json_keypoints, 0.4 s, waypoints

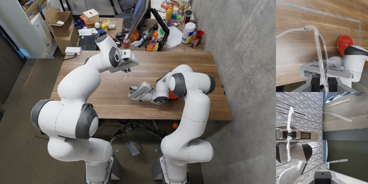R 421 39 249, 1 80 60, 0 60 -80, 0. L 479 60 366, 0 -43 -90, 0 -90 43, 10. Camera -185 -1 1176, 53 -1 -85, 0 -100 1
{"right": {"points": [419.8, -57.7, 177.0, 420.6, 32.6, 256.6, 420.6, 44.6, 240.6]}, "left": {"points": [479.0, 111.1, 474.1, 479.5, 46.5, 371.9, 479.4, 73.4, 359.2]}}

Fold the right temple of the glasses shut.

{"right": {"points": [386.1, 14.3, 185.3, 385.3, 93.1, 276.4, 384.3, 107.0, 262.1]}, "left": {"points": [478.9, 111.2, 474.1, 479.4, 50.9, 369.8, 479.4, 69.0, 361.3]}}
